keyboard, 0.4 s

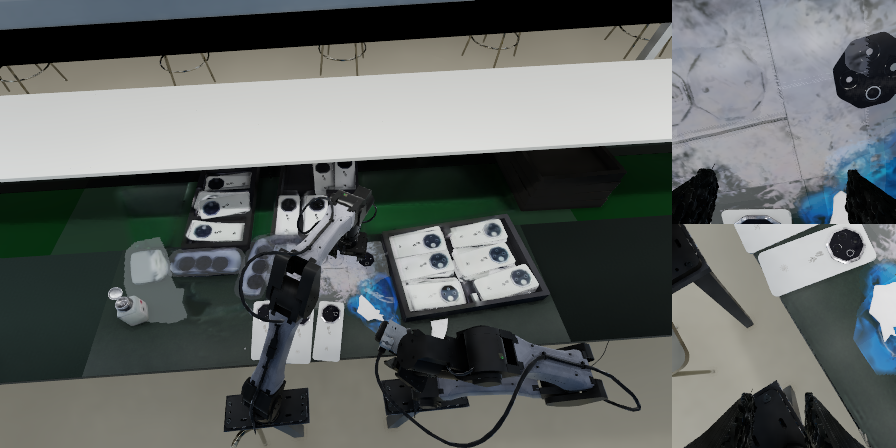R 107 795 189, -50 84 23, 47 3 88, 26. L 14 910 509, -1 100 0, 99 1 -16, 64. Camera 999, -2 82 57, 100 2 0

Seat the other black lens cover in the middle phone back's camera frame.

R> a24 f34 s15 i2 q11 j2 x1 L> d45 f29 w27 e19
